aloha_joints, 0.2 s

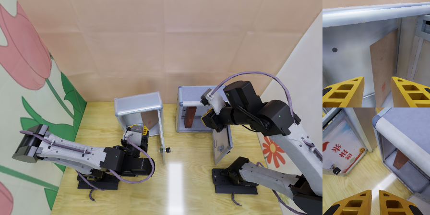R joints 41 55 75 -71 -9 -3, 154 -141 296, 36 54 -76, 76 -65 -10, 7. L joints -95 61 32 -31 -83 -58, 149 113 204, 98 -15 -10, -15 -99 -5, 30. Camera -163 1 873, 53 3 -85, 3 -100 -2
[-1.661, 1.073, 0.550, -0.541, -1.451, -1.010, 0.32, 0.716, 0.956, 1.301, -1.235, -0.165, -0.054, 0.07]

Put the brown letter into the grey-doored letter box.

[-1.632, 1.083, 0.407, -0.337, -1.413, -0.937, 0.31, 0.825, 0.987, 1.201, -1.126, -0.203, -0.086, 0.07]
